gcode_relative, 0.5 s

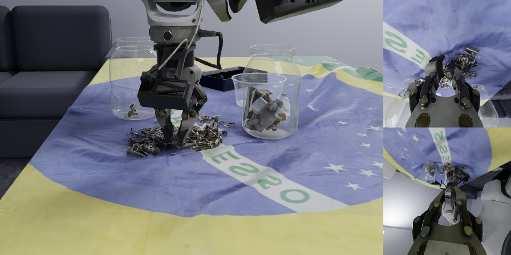R 447 -256 243, 4 61 -79, -95 -22 -21, 13. L 399 -59 33, 0 0 -100, -95 31 0, 12. Camera 371 -774 266, 7 95 -29, 100 -7 0

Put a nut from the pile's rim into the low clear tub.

T1 G91 G1 X0.0 Y0.0 Z0.0 A0.0 B0.0 C0.0 S14.9
T2 G91 G1 X-2.7 Y-3.4 Z-17.6 A0.0 B0.0 C0.0 S11.4
